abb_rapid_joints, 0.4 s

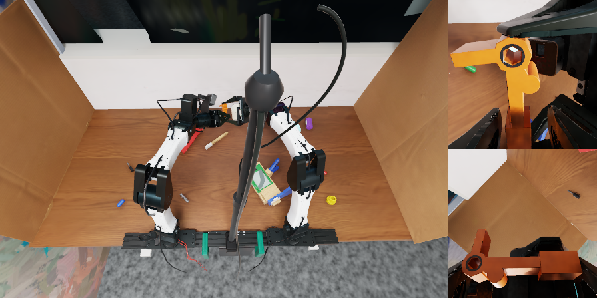R joints 17 110 105 -33 -52 102, 445 15 316, 25 89 -37, -72 -8 -69, 71. L joints -15 97 82 -14 45 -23, 432 17 300, 44 -83 -34, -54 -55 64, 31. Camera -184 42 995, 55 -2 -84, -2 -100 1
T_ROB_R: MoveAbsJ [17.4,109.9,105.4,-32.7,-51.7,102.1], vmax, fine, tool0;
T_ROB_R: g_MoveTo 71.3;
T_ROB_L: MoveAbsJ [-15.0,96.9,82.1,-13.6,44.7,-22.8], vmax, fine, tool0;
T_ROB_L: g_MoveTo 31.3;

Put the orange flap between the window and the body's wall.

T_ROB_R: g_MoveTo 57.7;
T_ROB_L: MoveAbsJ [-15.0,96.9,82.1,-14.4,43.7,-22.9], vmax, fine, tool0;
T_ROB_L: g_MoveTo 32.2;
